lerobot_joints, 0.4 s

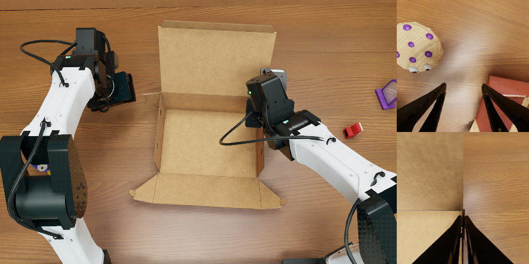R joints 25 95 56 -17 17 24, 386 -130 103, 61 -6 -79, -9 -100 0, 5. L joints 0 114 85 -47 9 -11, 425 221 83, 23 -16 -96, 14 -97 19, 59. Camera 23 42 902, 35 -1 -94, -3 -100 0
{"right_j1.pos": 25.3, "right_j2.pos": 95.1, "right_j3.pos": 55.9, "right_j4.pos": -17.3, "right_j5.pos": 17.1, "right_j6.pos": 23.8, "right_grip.pos": 6, "left_j1.pos": 0.0, "left_j2.pos": 113.9, "left_j3.pos": 84.5, "left_j4.pos": -47.3, "left_j5.pos": 8.6, "left_j6.pos": -10.7, "left_grip.pos": 67}

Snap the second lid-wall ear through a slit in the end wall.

{"right_j1.pos": 25.3, "right_j2.pos": 95.1, "right_j3.pos": 55.9, "right_j4.pos": -17.3, "right_j5.pos": 17.1, "right_j6.pos": 23.8, "right_grip.pos": 0, "left_j1.pos": -0.4, "left_j2.pos": 122.5, "left_j3.pos": 96.7, "left_j4.pos": -53.2, "left_j5.pos": 14.8, "left_j6.pos": 1.3, "left_grip.pos": 68}
